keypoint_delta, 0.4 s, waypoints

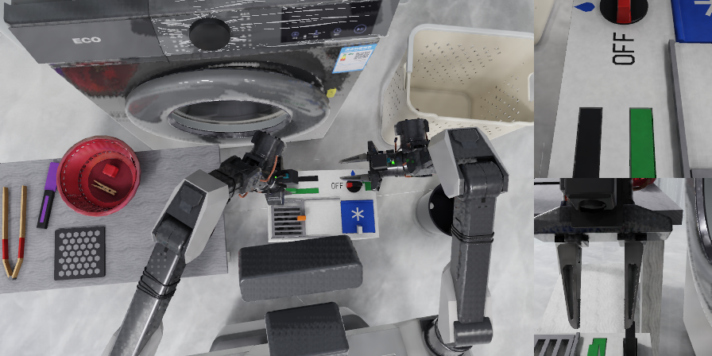R 193 1001 195, -90 43 -3, -3 0 100, 30. L 54 1051 166, 50 87 2, 2 0 -100, 34. Camera 1400, 0 99 17, 100 0 0

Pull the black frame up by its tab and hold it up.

R500500500500500496500500505 L474494523502499506501499497
